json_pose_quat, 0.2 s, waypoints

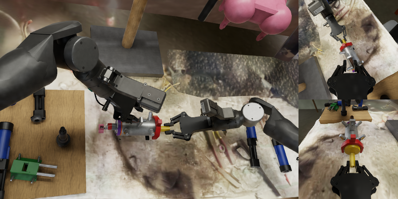R 392 -98 23, 3 87 -48, 100 -2 3, 17. L 394 32 140, -13 -63 -76, -85 47 -25, 22. Camera 154 193 707, 43 -30 -85, -11 -95 28
{"right": {"position": [0.392, -0.098, 0.023], "rotation": [0.348, -0.609, -0.609, -0.371], "gripper": 0.017}, "left": {"position": [0.394, 0.032, 0.140], "rotation": [0.218, 0.443, -0.828, 0.266], "gripper": 0.022}}

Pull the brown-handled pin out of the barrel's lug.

{"right": {"position": [0.392, -0.099, 0.023], "rotation": [0.344, -0.614, -0.608, -0.368], "gripper": 0.000}, "left": {"position": [0.397, 0.061, 0.127], "rotation": [0.315, 0.560, -0.691, 0.330]}}
